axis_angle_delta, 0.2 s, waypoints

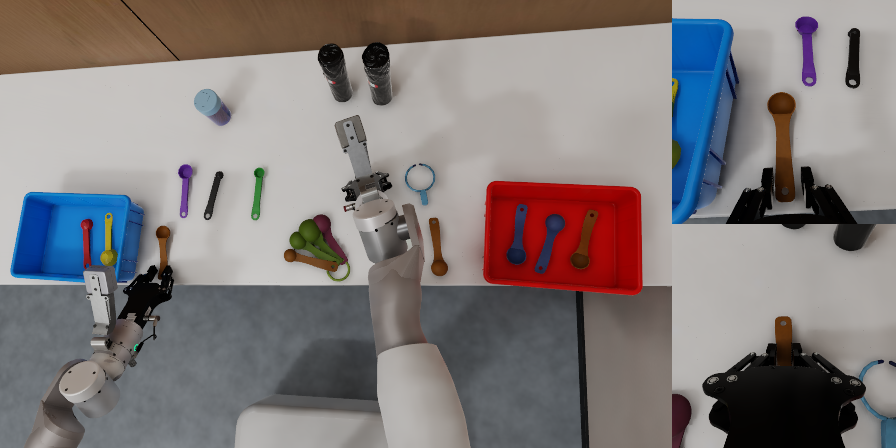R 691 -125 14, 55 18 -82, 30 -95 0, 15. L 511 285 18, 77 0 -64, 0 -100 1, 26. Camera 447 -216 861, 18 17 -97, 1 -99 -17

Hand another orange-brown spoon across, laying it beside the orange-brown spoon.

right position: -0.4 -0.1 0.9; rotation: -0.82 0.01 -0.58 0.5; gripper: 0.0
left position: -1.1 -3.4 4.6; rotation: -0.05 -0.29 -0.96 11.4
